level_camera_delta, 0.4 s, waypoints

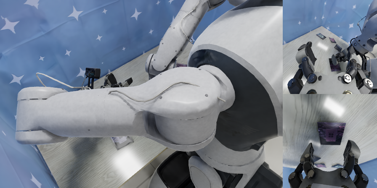R 70 791 526, -1 100 1, -95 -1 32, 92. L -76 653 551, 59 0 81, 70 -50 -51, 93. Camera 833, 0 81 59, 100 0 0

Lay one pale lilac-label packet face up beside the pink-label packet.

R567475551509462503510 L500500500500500500499
